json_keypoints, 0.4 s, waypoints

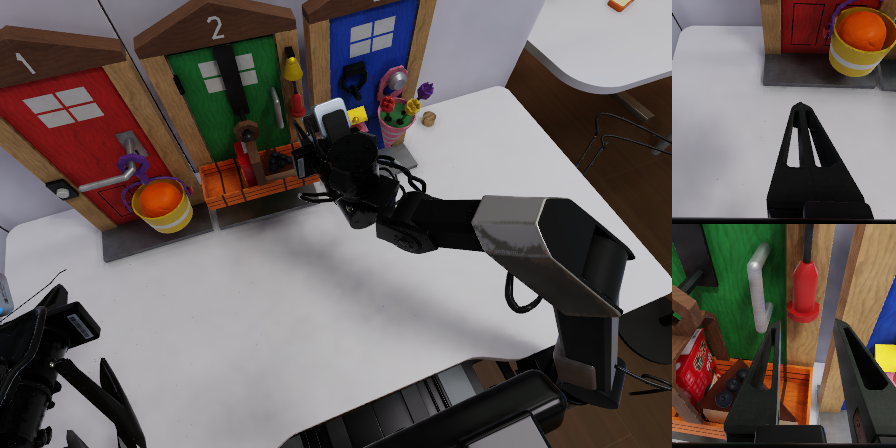R 482 -31 238, 99 11 -8, 11 -99 1, 30. L 328 347 226, 89 1 -45, 1 -100 0, 0. Camera 66 70 677, 46 -16 -88, -34 -94 0
{"right": {"points": [363.6, -43.9, 248.0, 479.7, -5.9, 238.3, 485.2, -55.3, 238.6]}, "left": {"points": [220.5, 346.5, 279.6, 327.8, 337.4, 225.7, 327.6, 357.4, 225.7]}}

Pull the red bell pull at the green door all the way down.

{"right": {"points": [364.1, -44.4, 247.7, 480.2, -6.3, 238.0, 485.8, -56.0, 238.3]}, "left": {"points": [166.2, 337.1, 326.7, 269.7, 329.3, 265.7, 269.3, 349.3, 265.7]}}
